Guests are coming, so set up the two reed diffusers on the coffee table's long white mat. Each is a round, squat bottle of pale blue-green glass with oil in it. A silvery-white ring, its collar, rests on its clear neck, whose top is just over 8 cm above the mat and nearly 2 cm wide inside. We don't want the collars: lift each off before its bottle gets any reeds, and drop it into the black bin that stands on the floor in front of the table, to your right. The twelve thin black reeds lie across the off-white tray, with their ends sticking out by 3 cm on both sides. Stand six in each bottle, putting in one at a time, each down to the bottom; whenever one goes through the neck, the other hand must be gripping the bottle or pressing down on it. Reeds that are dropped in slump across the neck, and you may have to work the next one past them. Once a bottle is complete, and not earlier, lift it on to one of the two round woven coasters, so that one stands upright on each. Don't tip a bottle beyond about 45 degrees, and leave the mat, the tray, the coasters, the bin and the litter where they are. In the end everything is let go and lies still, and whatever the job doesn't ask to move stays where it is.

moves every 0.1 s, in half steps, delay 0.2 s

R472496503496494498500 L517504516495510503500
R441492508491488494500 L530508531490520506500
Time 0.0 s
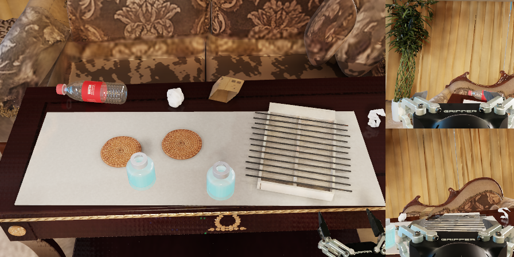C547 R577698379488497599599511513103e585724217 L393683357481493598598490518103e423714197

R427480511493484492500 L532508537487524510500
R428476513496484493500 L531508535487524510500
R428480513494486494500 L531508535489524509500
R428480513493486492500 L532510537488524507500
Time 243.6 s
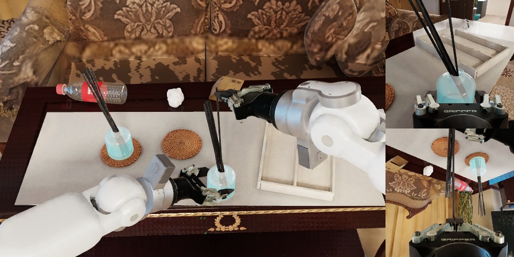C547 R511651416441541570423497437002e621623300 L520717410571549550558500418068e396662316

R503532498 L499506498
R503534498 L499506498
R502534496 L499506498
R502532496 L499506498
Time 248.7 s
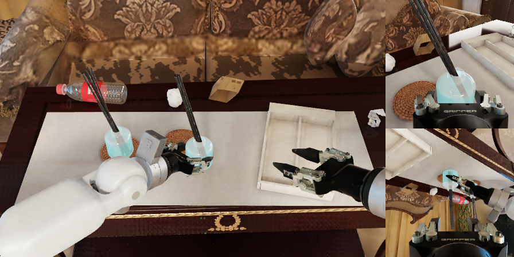C547 R542660381441542569422496437050e642642258 L505712432552551569580500440068e400662319

R500488500 L483486534501488497490
R500492500 L479488539503486498490
L479488539503486498490
L488488523502490499490
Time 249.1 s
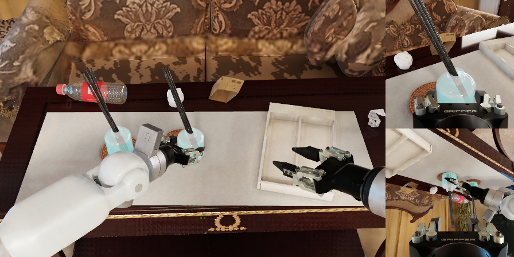C547 R541659381441541570423496437050e642642258 L500713439544551574586500449068e402663320

L494484520502492499490
L492486521502494499490
L488486523503494498490
L489486521503494498490
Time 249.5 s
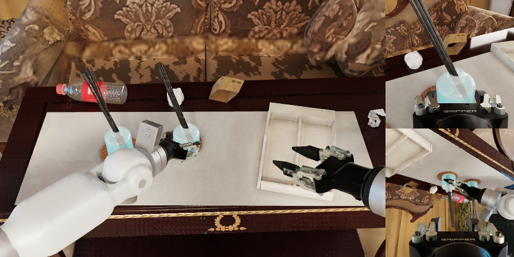C547 R541659381441541570423497437050e642642258 L497713443539551577589500455068e404664321

L493486519503494498490
L494486518502494499490
L493488519502494499490
L495486515503494498490
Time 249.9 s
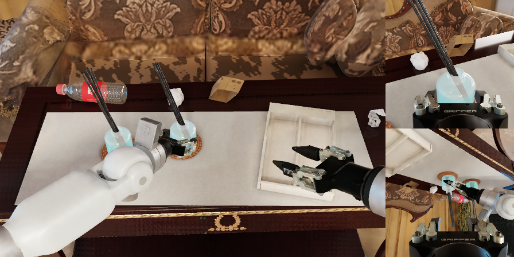C547 R541659381441541570423497437050e642642258 L495713446536551578591500458068e405664322

L497484511
L501486506
L503486505
L501486506
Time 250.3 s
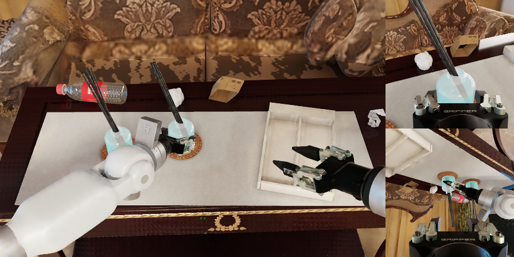C547 R541659381441541570423497437050e642642258 L494714448534551579592500461068e406665323

L501484506
L500488504
L501492502
L501496502
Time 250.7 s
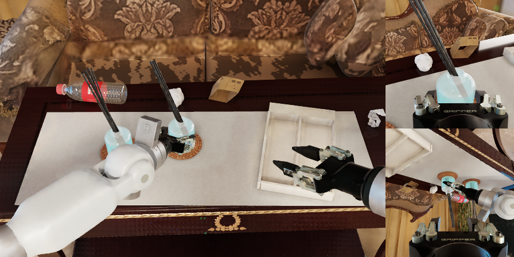C547 R541659381441541570423497437050e642642258 L494713448534550580592500461068e407665323

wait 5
L500508500
L500516500
L501524497
L501524497
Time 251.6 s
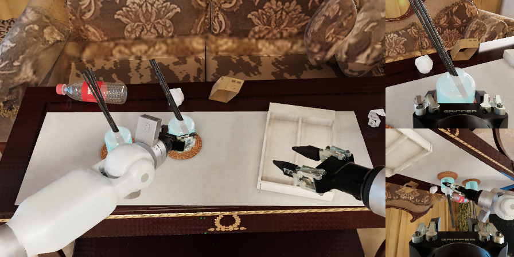C547 R541659381441541570423497437050e642642258 L494712449534549580592500461068e407665323

L499518498
L499514498
L499512498498500501523
L501508497498502501523
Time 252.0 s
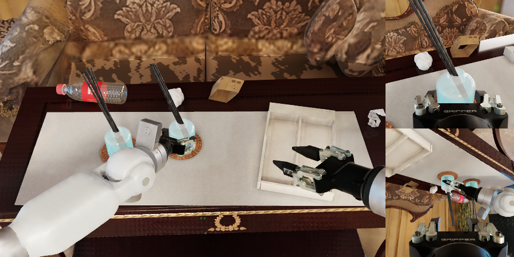C547 R541659381441541570423497437050e642642258 L494715449534549580592500461068e407666323

L501508497498502501518
L497508499498500501505
L496510498
L498508497
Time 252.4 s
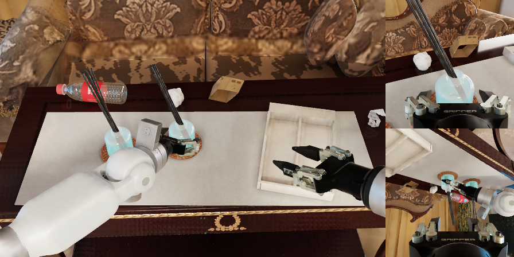C547 R541659381441541570423497437050e642642258 L494715449534549580592499461089e407666323

L501508497
L491486477
L483464457
L482446450
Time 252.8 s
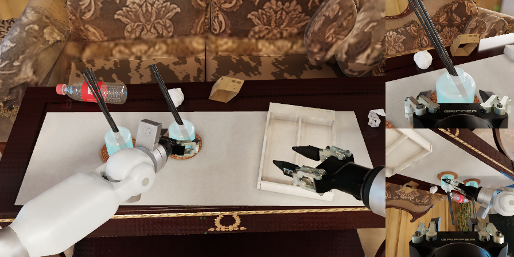C547 R541659381441541570423497437050e642642258 L494716448534550580592500461090e406666322

L489444448
L487448447
L487448447
L487448447
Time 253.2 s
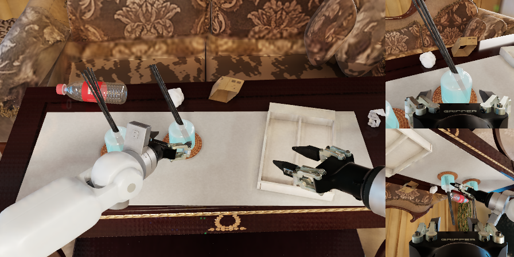C547 R541659381441541570423497437050e642642258 L489707438533550580592500462090e397663317

L487448447
L485446448
L485446448
L493466469
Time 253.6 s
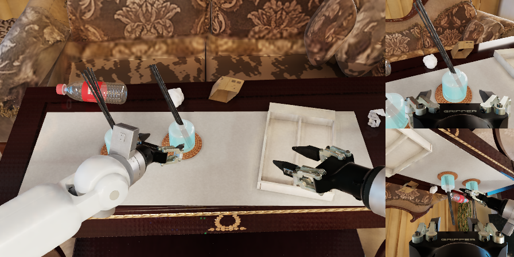C547 R541659381441541570423497437050e642642258 L484698428534550580592500461090e390659311

L503486489
hold
hold
hold
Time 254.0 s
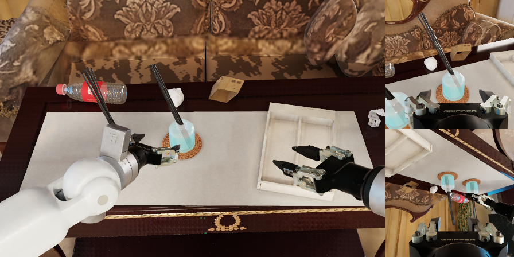C547 R541659381441541570423497437050e642642258 L483692423534550580592500461090e386657307

hold
hold
hold
hold
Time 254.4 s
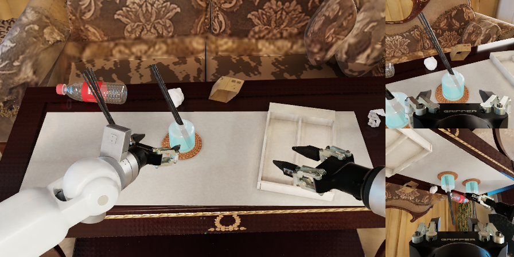C547 R541659381441541570423497437050e642642258 L483692423534550580592500461090e386657307

hold
hold
hold
hold
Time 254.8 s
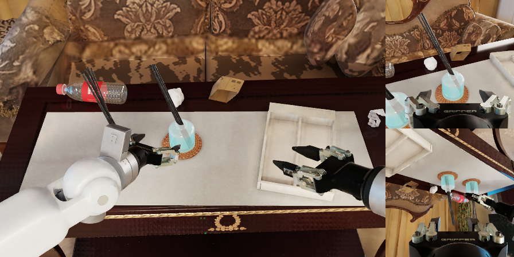C547 R541659381441541570423497437050e642642258 L483692423534550580592500461090e386657307

hold
hold
hold
hold
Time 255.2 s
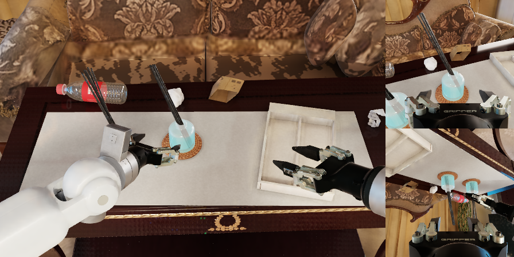C547 R541659381441541570423497437050e642642258 L483692423534550580592500461090e386657307

done
